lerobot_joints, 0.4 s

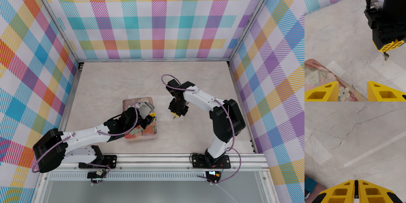R joints 34 98 71 -62 -3 67, 250 -130 90, -3 5 -100, -57 -82 -2, 4. L joints -56 68 31 11 -9 -3, 223 15 166, 62 -65 -44, -73 -68 -1, 31. Camera -167 -3 959, 50 1 -87, 0 -100 -1
{"right_j1.pos": 34.2, "right_j2.pos": 98.4, "right_j3.pos": 71.2, "right_j4.pos": -62.5, "right_j5.pos": -3.2, "right_j6.pos": 67.5, "right_grip.pos": 4, "left_j1.pos": -55.9, "left_j2.pos": 67.8, "left_j3.pos": 30.7, "left_j4.pos": 10.7, "left_j5.pos": -8.7, "left_j6.pos": -3.3, "left_grip.pos": 33}

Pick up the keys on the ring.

{"right_j1.pos": 27.6, "right_j2.pos": 105.0, "right_j3.pos": 86.3, "right_j4.pos": -73.6, "right_j5.pos": -5.7, "right_j6.pos": 68.4, "right_grip.pos": 0, "left_j1.pos": -60.5, "left_j2.pos": 80.0, "left_j3.pos": 38.4, "left_j4.pos": 17.0, "left_j5.pos": -14.5, "left_j6.pos": -6.2, "left_grip.pos": 33}
